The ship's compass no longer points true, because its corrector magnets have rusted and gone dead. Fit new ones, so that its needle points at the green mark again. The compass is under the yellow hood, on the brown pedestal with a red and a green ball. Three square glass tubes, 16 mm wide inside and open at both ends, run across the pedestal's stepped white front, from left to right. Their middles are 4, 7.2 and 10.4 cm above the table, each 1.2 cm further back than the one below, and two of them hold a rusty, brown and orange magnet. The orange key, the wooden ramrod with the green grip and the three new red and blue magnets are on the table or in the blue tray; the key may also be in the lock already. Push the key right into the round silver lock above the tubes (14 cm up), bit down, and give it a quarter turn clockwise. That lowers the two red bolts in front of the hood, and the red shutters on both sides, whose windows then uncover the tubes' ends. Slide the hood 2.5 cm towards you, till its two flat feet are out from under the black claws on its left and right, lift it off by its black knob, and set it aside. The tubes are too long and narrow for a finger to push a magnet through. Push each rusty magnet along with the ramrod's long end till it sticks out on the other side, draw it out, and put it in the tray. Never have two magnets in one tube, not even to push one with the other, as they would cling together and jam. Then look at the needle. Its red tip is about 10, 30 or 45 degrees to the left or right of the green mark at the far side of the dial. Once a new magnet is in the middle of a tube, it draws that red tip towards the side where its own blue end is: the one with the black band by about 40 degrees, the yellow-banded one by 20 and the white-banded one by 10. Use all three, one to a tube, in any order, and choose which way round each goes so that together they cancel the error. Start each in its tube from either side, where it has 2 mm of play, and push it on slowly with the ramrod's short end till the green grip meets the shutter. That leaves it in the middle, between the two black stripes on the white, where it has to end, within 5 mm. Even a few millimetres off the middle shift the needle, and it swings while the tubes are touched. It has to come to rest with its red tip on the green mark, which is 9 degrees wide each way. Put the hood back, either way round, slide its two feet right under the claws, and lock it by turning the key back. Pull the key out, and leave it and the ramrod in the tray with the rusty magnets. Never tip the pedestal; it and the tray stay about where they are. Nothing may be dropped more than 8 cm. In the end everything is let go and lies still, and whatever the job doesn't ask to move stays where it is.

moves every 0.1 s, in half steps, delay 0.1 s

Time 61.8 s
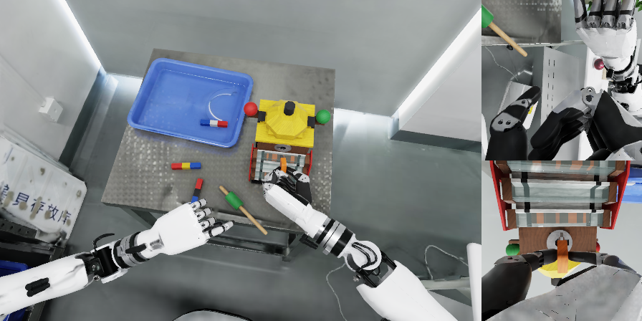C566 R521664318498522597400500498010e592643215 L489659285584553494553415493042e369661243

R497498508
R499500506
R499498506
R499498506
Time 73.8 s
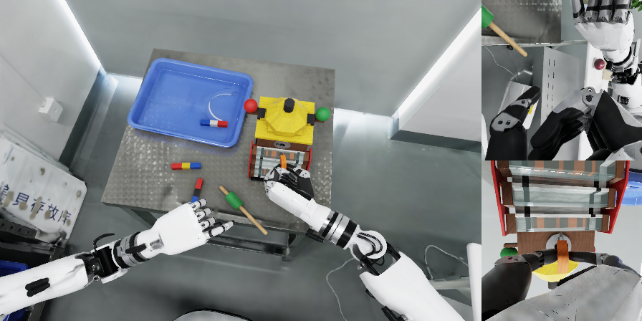C566 R521665321491522597400500491010e592643217 L489659285584553494553415493043e369661243

R501498504
R501498504
R499498506
R499498506
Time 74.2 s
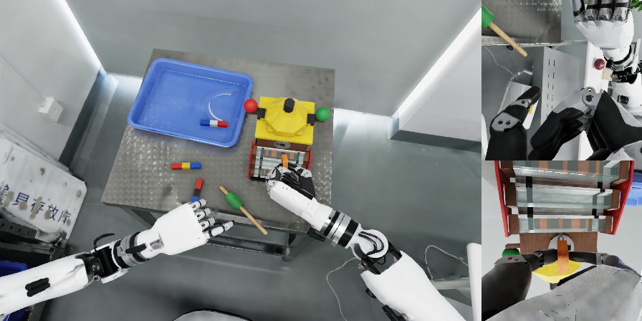C566 R522666322492522597400500491010e591643217 L489659285584553494553415493043e369661243

R499498506
R497498506
R499498506
R499498506
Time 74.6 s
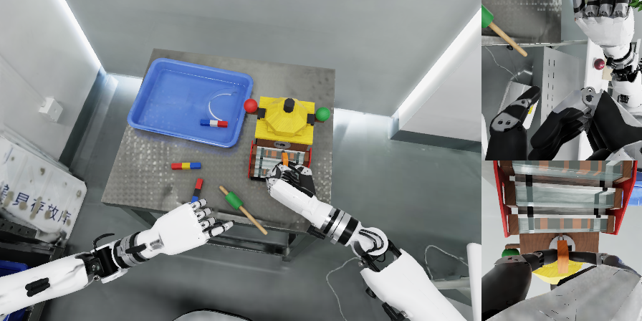C566 R522666323492522597400500491010e591643218 L489659285584553494553415493043e369661243

R499498506
R497498506
R497498506
R497498506
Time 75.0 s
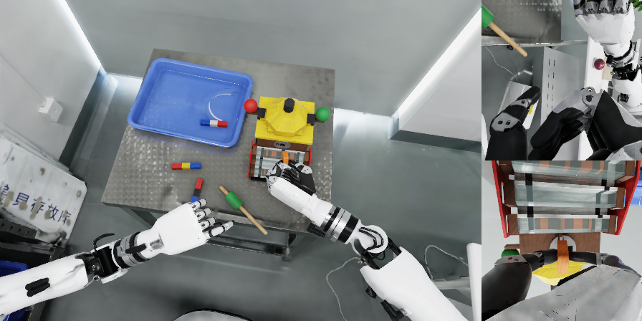C566 R522666324492522597400500491010e591644219 L489659285584553494553415493043e369661243

R499498506
R500500500
hold
hold
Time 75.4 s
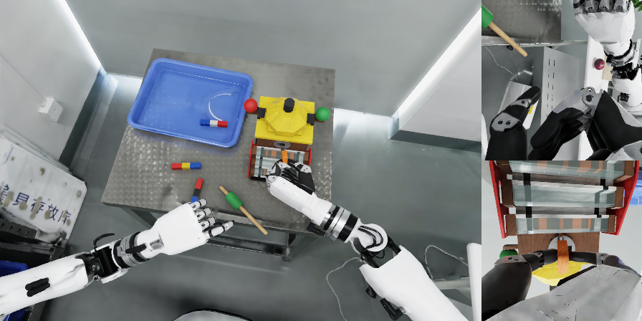C566 R522666324491522597400500491010e590644219 L489659285584553494553415493043e369661243

hold
hold
hold
hold
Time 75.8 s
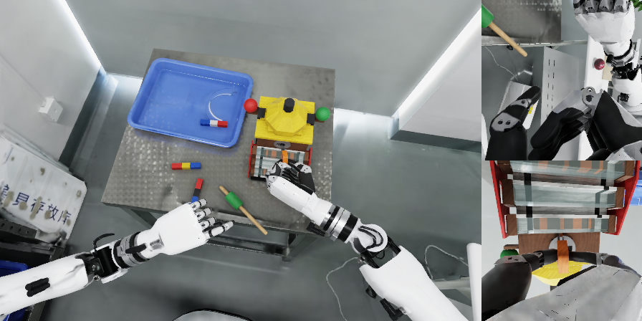C566 R522666324491522597400500491010e591644219 L489659285584553494553415493043e369661243

hold
hold
hold
hold
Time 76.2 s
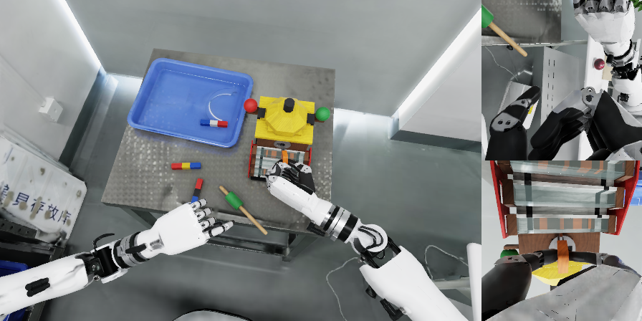C566 R522666324491522597400500491010e591644219 L489659285584553494553415493043e369661243

hold
hold
hold
hold
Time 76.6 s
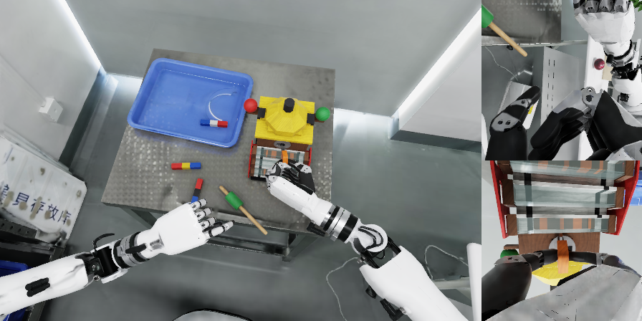C566 R522666324491522597400500491010e591644219 L489659285584553494553415493043e369661243

hold
hold
R499500504
R499500506
R499500506
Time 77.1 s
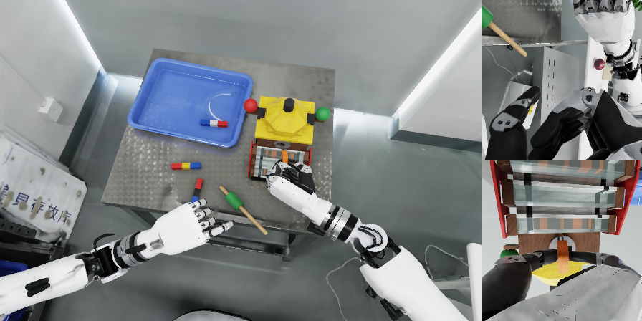C566 R522666324491522597400500491010e591644219 L489659285584553494553415493043e369661243

R500500500
hold
hold
hold
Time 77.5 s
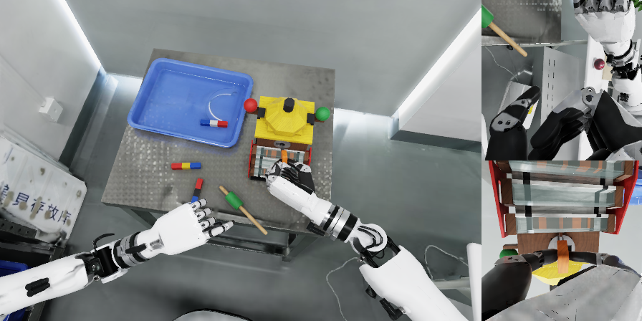C566 R522666324491522597400500491010e590644219 L489659285584553494553415493043e369661243

hold
hold
hold
hold
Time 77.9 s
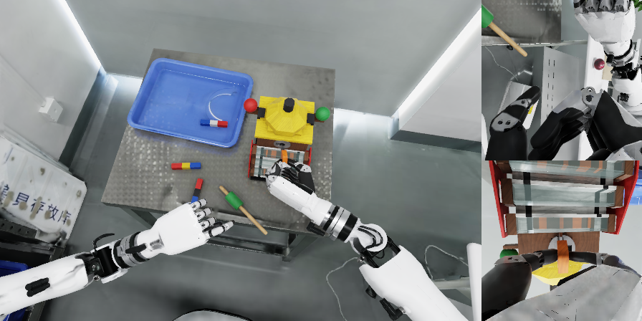C566 R522666324491522597400500491010e590644219 L489659285584553494553415493043e369661243

hold
hold
hold
hold
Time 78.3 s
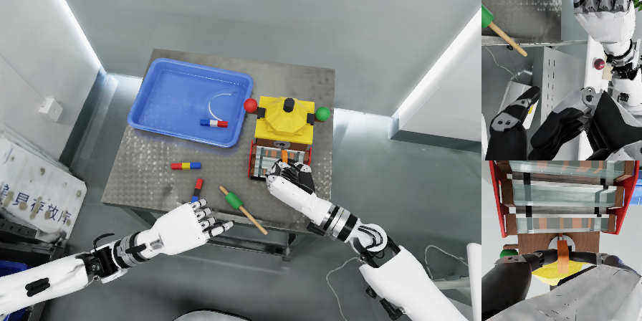C566 R522666324491522597400500491010e591644219 L489659285584553494553415493043e369661243

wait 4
R497500490
R495500477500504500495
R492500473500514500495
R489500474498520500495
R485500476498522500495
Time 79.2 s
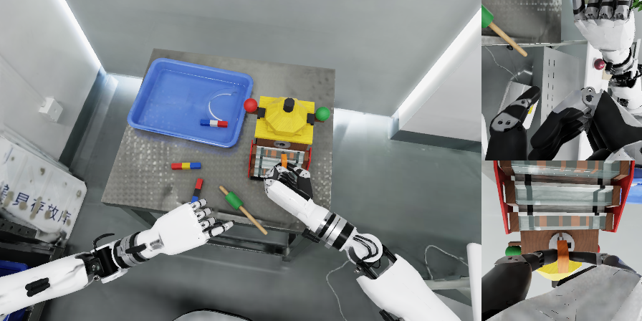C566 R521665321499522598400500499010e592644217 L489659285584553494553415493043e369661243

R487498480500524500495
R484498482500522502495
R482498481500518502495
R485500488500508500495
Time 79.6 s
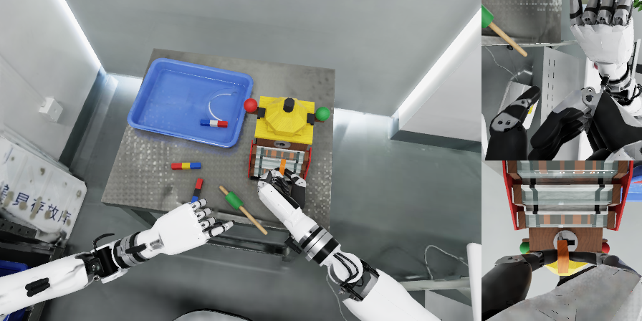C566 R520664317517522596402500518010e591646216 L489659285584553494553415493043e369661243

R491502495
hold
hold
R498500500503500523495
R498500500506500545495
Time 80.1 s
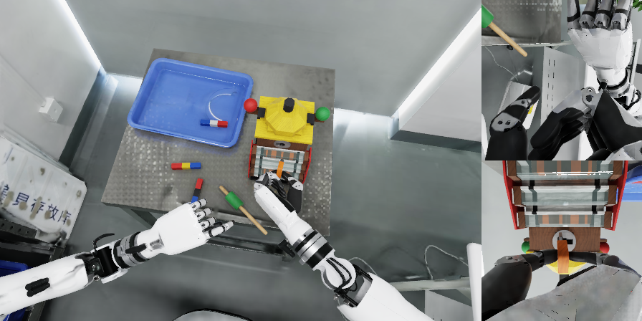C566 R519664316517522596402497518010e590648216 L489659285584553494553415493043e369661243

R500510500505500555495
R500516498503500555495
R498516498503500555495
R498514498505500555495
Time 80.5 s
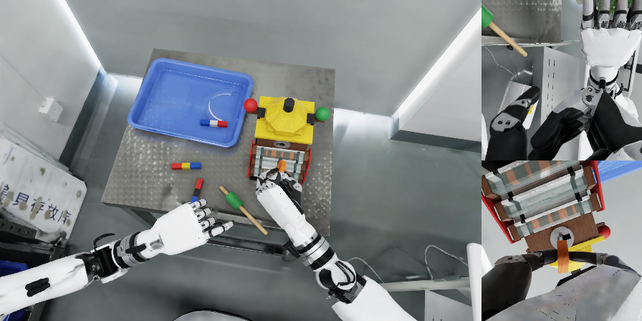C566 R519663316508522597409461516010e587656213 L489659285584553494553415493043e369661243

R496512497505500555495
R496512499505500553495
R496510499505500553495e446568485
R496508499505500555495e438572481
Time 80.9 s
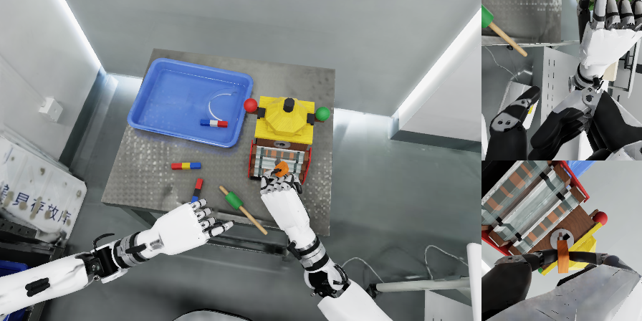C566 R519663317500518598430429513010e580666211 L489659285584553494553415493043e369661243

R491516495504500557495
R490516497504500557495
R492510499505500555495
R492508499505500555495e414560482
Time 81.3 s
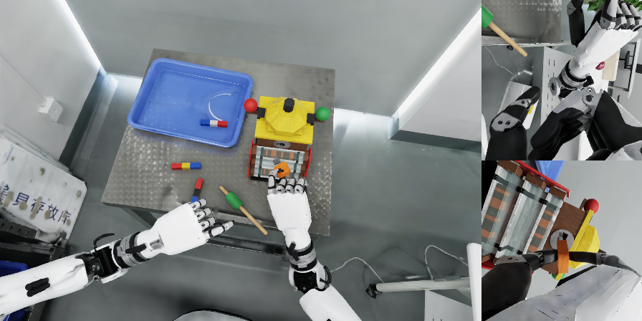C566 R519664316493512599463408509010e568678208 L489659285584553494553415493043e369661243

R492506499507500555495e406556479
R486514496504500559495
R488512498501500534495
R490506499498500512495
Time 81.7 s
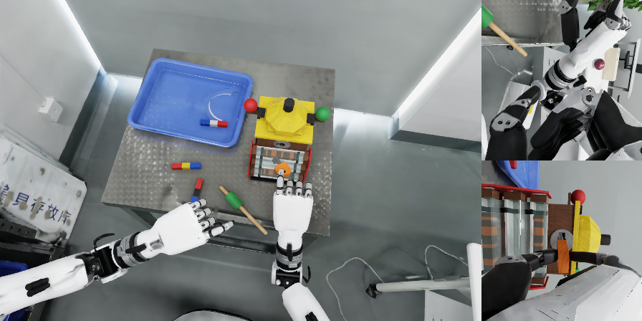C566 R518664316490505599500400505010e553687206 L489659285584553494553415493043e369661243

hold
hold
hold
hold
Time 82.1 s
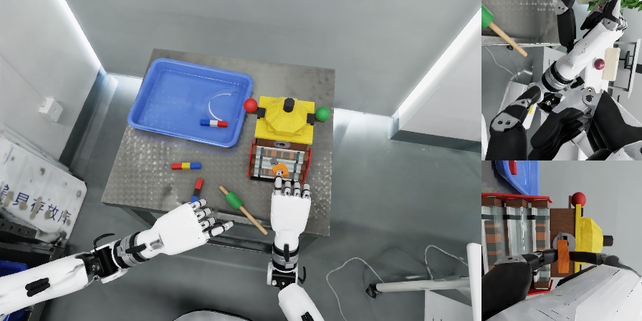C566 R518665316490505599501400505010e553688205 L489659285584553494553415493043e369661243

R526496500
R552492501
R570492501
R572494502
R572494502
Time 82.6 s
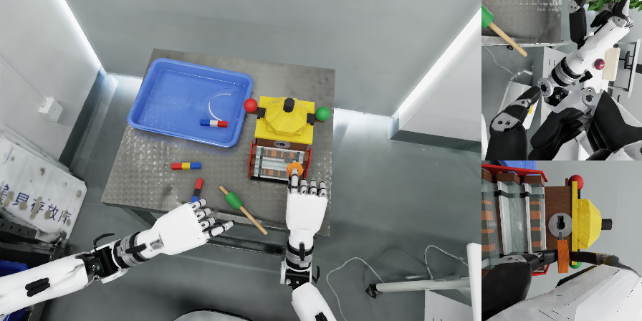C566 R528663317491505599502400505010e557686204 L489659285584553494553415493043e369661243

R572494504
R554496517
R538498531
R521494539
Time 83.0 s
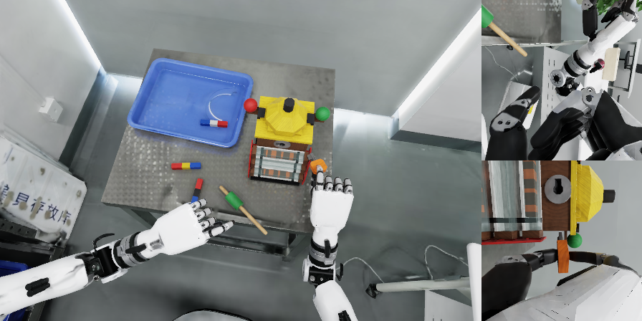C566 R540663319491506599501400506010e563683203 L489659285584553494553415493043e369661243

R515492538
R505494523
R503494510
R500496502
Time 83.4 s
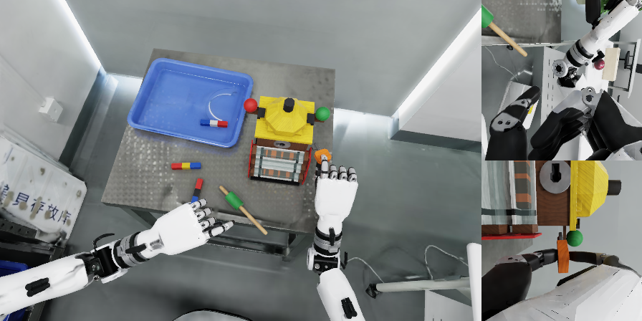C566 R542662324491506599501400506010e562682208 L489659285584553494553415493043e369661243

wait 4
R498498502
R492498503
R492500501
R490500501
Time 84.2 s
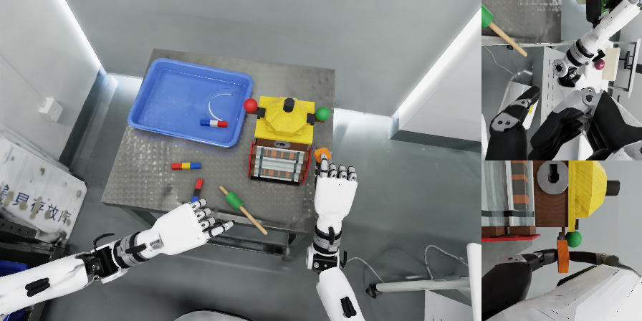C566 R542662325491505599501400505010e562682208 L489659285584553494553415493043e369661243

R488500500
R488500500
R490500501
R488500502
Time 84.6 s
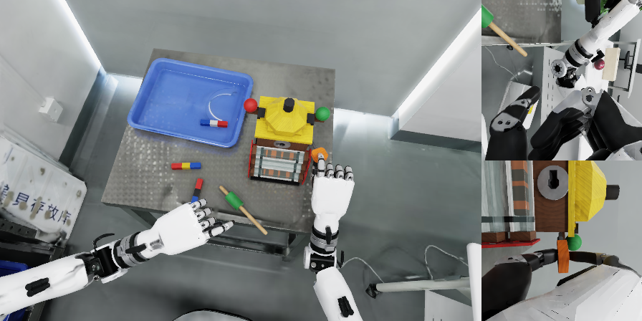C566 R541662325491505599501400505010e561683209 L489659285584553494553415493043e369661243

R488500500
R484500500
R500500500500500500495
hold
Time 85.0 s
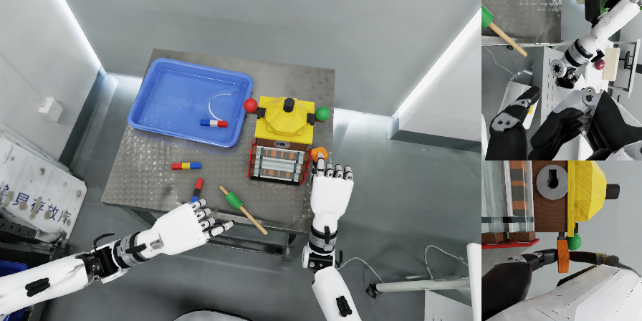C566 R540662325492505600501400505010e561683209 L489659285584553494553415493043e369661243

hold
hold
R498500500500500500507
R500500500
hold
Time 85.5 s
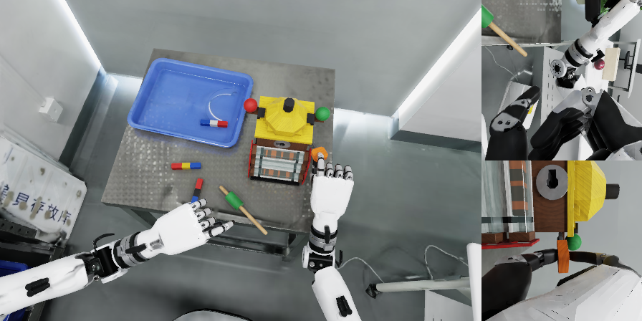C566 R540662325492505600502400505010e561683209 L489659285584553494553415493043e369661243

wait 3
R496500499
R492500499
R490500501
R488500500
